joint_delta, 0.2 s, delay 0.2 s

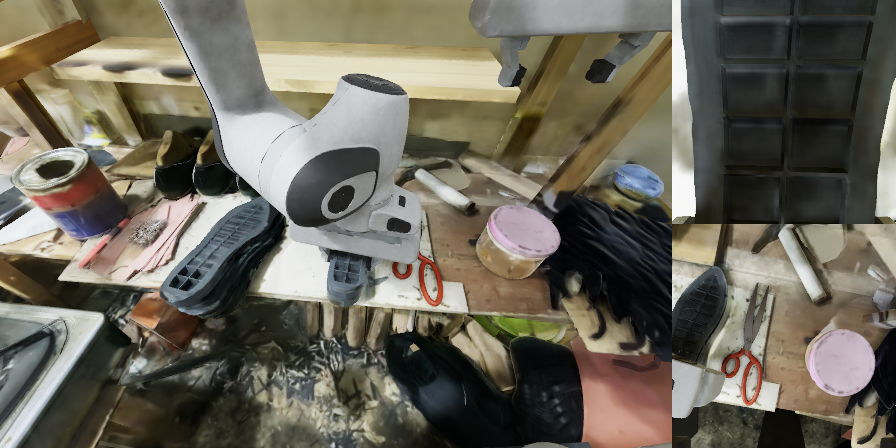R joints 0 -39 1 -158 0 120 44, 334 -224 329, 2 -1 -100, 4 -100 1, 78. L joints -27 23 -9 -147 16 164 9, 327 -29 34, -6 6 -100, -26 -97 -4, 55. Camera 39 7 437, 68 -3 -74, -4 -100 0

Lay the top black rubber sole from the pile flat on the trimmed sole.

L500500500500500500500523
